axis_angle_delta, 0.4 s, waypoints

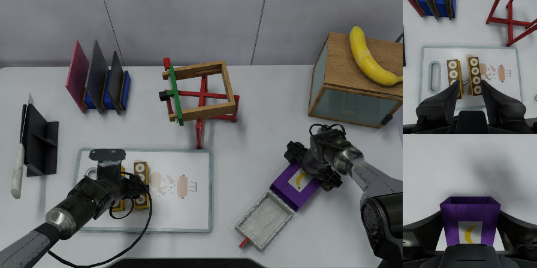R 337 -253 28, 6 -4 -100, -68 -74 -1, 90. L 278 202 102, 40 -8 -91, -3 -100 8, 44. Camera 5 4 999, 41 2 -91, 2 -100 -2

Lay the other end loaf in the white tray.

right gripper: 8.0
left position: 0.3 2.5 0.2; rotation: 0.54 -0.05 0.84 5.2; gripper: 4.5
